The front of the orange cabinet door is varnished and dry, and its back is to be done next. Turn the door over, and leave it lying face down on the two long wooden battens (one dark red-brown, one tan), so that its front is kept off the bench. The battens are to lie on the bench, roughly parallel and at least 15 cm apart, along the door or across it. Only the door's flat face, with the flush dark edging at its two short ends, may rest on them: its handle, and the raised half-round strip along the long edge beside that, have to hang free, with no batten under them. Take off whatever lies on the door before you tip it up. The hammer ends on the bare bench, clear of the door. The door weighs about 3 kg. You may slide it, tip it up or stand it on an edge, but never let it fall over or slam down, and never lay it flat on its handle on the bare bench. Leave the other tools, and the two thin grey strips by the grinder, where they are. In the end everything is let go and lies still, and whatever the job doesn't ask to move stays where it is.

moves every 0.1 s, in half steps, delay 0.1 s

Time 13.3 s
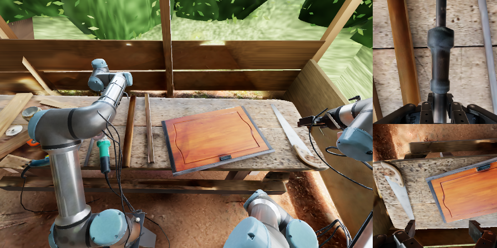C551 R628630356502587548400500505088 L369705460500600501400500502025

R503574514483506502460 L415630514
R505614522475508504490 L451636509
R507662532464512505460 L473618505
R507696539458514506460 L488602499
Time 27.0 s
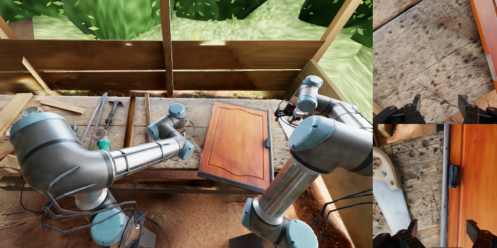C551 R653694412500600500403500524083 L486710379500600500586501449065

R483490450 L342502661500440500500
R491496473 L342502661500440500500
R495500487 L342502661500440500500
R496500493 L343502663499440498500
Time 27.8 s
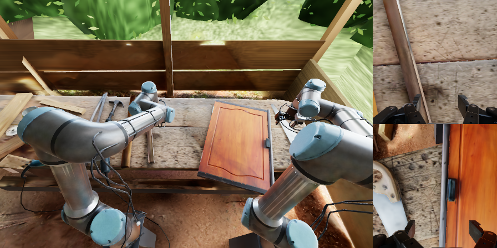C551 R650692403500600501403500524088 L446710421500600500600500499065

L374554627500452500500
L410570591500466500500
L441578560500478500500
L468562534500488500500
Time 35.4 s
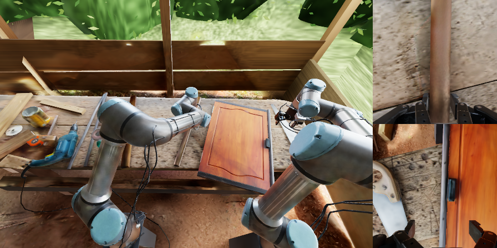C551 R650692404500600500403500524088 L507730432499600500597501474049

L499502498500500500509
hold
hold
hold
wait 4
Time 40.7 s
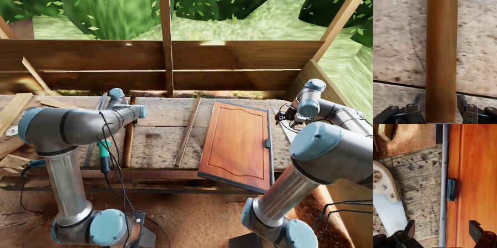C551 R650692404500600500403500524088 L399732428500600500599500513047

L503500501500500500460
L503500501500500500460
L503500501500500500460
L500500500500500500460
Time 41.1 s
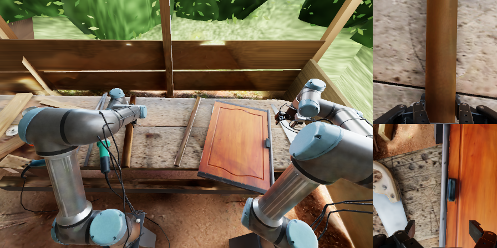C551 R650692404500600500403500524088 L399732428500600500599500513046

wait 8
L500480500
L500460500
L502430499
L502400504
L501396506
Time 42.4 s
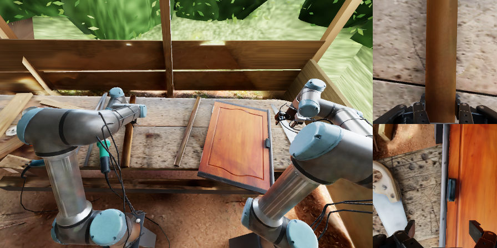C551 R650692404500600500403500524088 L399729428500600499599501513046

L500402504
L500428504
L500450504
L500468504
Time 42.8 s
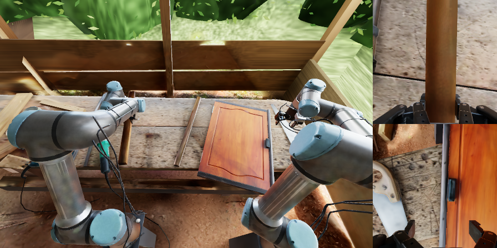C551 R650692404500600500403500524088 L399718428500600499599501513046

L500480504
L499484503
L499488503
L501492502
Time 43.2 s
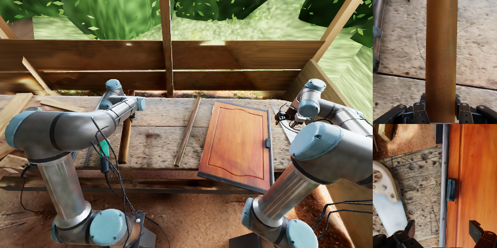C551 R650692404500600500403500524088 L399716428500600499599500513046

hold
hold
hold
hold
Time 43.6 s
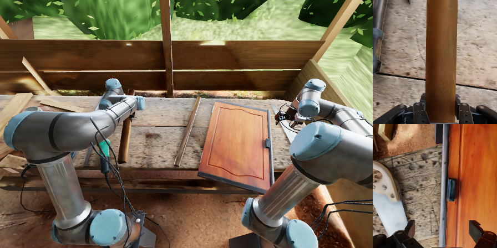C551 R650692404500600500403500524088 L399715428500600500599500513046

hold
L521496501500506500490
L541488501500510500490
L583476505500520500490
L619468504500526500490
L657470505498534501490
L683476506500540500490
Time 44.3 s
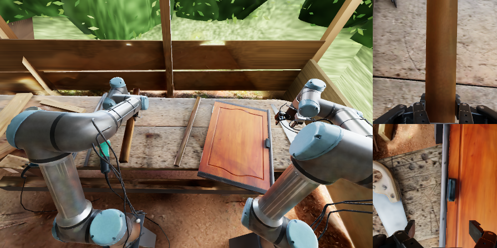C551 R650692404500600500403500524088 L408713429500600500600500506046

L700482508500542500490
L708488508500544500490
L701510507500544500490
L692528507500542500490
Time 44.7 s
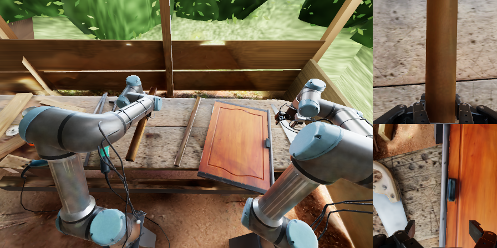C551 R650692404500600500403500524088 L434710430500600500599500487046

L646568504498532501490
L601600504500520500490
L559606501500512500490
L530604498
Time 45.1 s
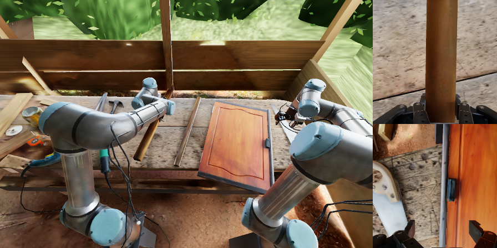C551 R650692404500600500403500524088 L451718431500600501597500475046

L514588497
L505572497
L501550497
L499532498
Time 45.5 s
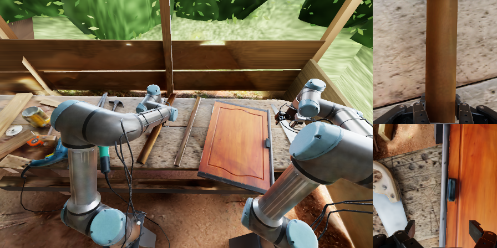C551 R650692404500600500403500524088 L452728431500600501597500474046

R497500477502502513478 L498520496498500501532
R493502456506502524478 L498512496498500501532
R487504412512502550478 L498486496498500501532
R481504379518500570490 L498464496498500501532
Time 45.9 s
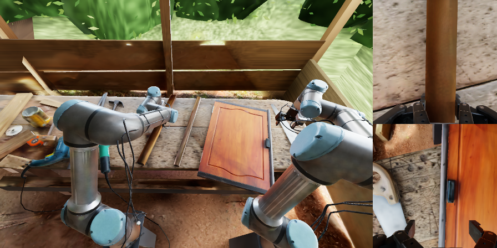C551 R650693400494600502403494524082 L452729431500600501596500474053

R475504346523500589485 L500420496498500501525
R472504326527502601500 L502380499500500500509
R470502313530502611500 L519348493498500492509
R469500307531504614500 L536326486495500485509
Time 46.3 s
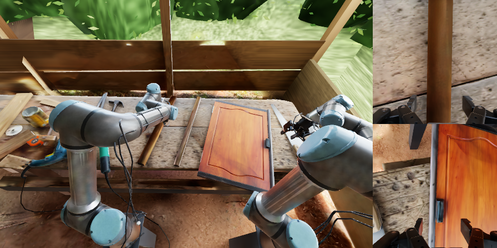C551 R648694384463592508410462522066 L453721431500600500596500474078

R471498306532504616500 L565320473490500467509
R471496306532506616500 L592320464485500454509
R472504319533506618500 L611326457484500443500
R472512330533506618500 L621330452482500438500
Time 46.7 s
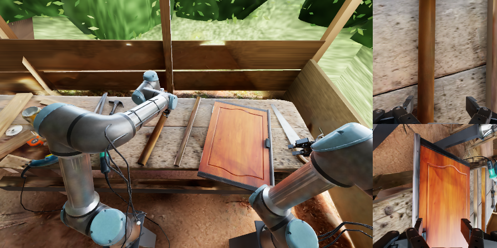C551 R644695357421558518444419515066 L461698428514599496595485474087

R471534355530506606500 L629332450482500435500
R473556377528506594500 L631332449482500433500
R473590413520504566500 L634332450482500433500
R473620442513504543500 L634332450482500433500
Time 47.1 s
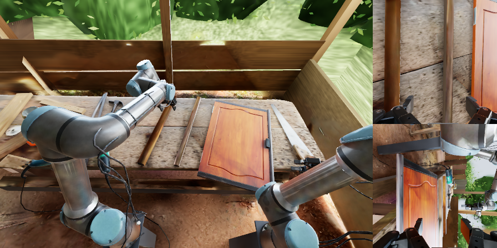C551 R641700340405518525483402505066 L477678422540591489588458476087

R472642476507502523500 L626342451483500437500
R473654500504502512500 L617352456483500441500
R477640512501500506500 L595380462486500451500
R480620517 L577402470489500461500
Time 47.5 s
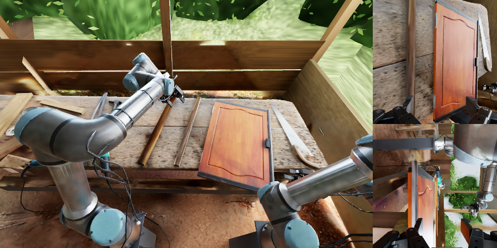C551 R638717337404508526493400502066 L492660417562576483574435480087

R485584514 L550434479492500475500
R489552510 L530460489495500485500
R494530505 L517478494498500492500
R497514504 L507488496
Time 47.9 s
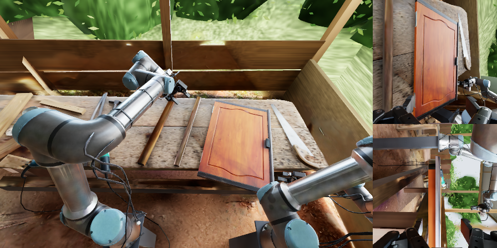C551 R636726338404507526493400502066 L498653415570569481567428482087

R498508501 L504494498
R500504500
hold
hold
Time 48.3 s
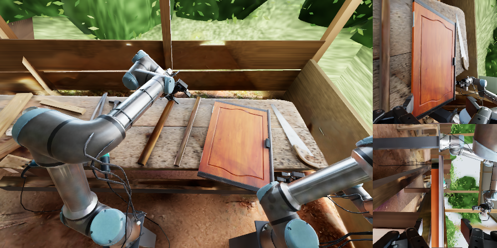C551 R636727339404507526493400502066 L499652414571568481566427482087

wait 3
R490500507
R480500513
R470500520
R464500523
R460500523
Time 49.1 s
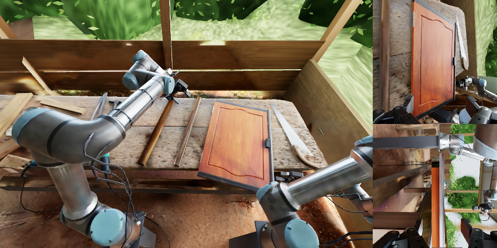C551 R634727340404507526494400502066 L499652414571568481566427482087

R456500520
R455500518
R453502517
R462500513
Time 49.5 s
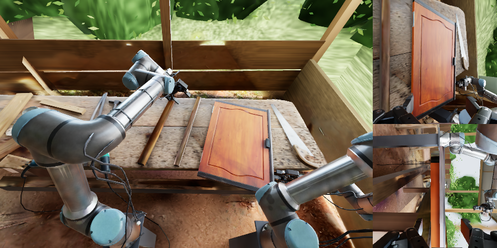C551 R629728342404507526494400502066 L499652414571568481566427482087

R461502511
R459502512
R457502513
R465500511
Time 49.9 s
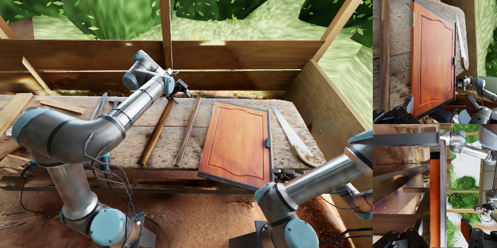C551 R624728344404507526494400502066 L499652414570568481566427482087

R477500507
R487500505
R492500502502500499460
R496498500502500499460
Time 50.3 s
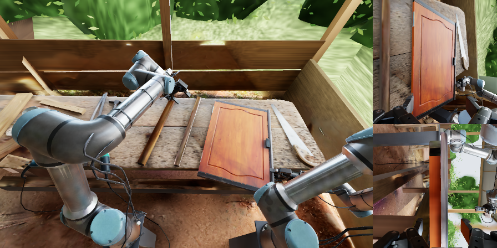C551 R621728345404507526494400502066 L499652414570568481566427482087

R498498501502500499460
hold
R500500500500500500460
R500500500500500500460
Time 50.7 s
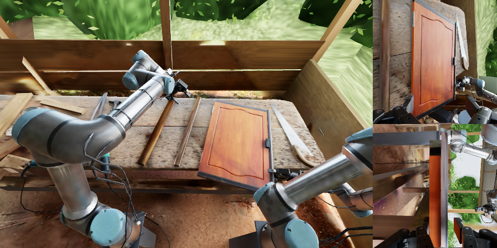C551 R621728345404507526493400502031 L499652414570568481566427482087

R500498500498500501470
R500498500498500501473
R500498500498500501473
R500498500498500501473
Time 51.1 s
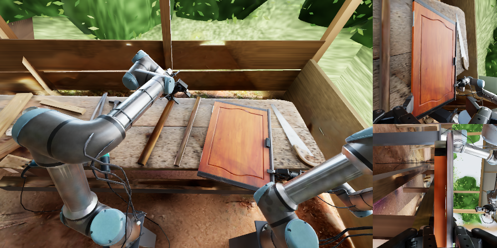C551 R621728345404507526493400502028 L499652414570568481566427482087

hold
hold
hold
hold
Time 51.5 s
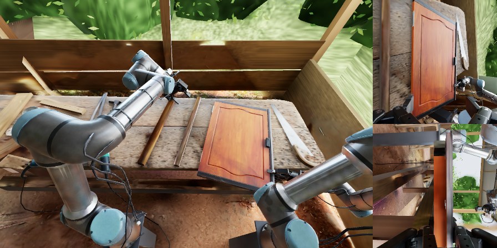C551 R621728345404507526494400503028 L499652414571568481566427482087

R500492500501500497490
R498482501499500494490
R496464500499500489490
R494450501497500486490
R492438502495500482490
R492432502494500480490
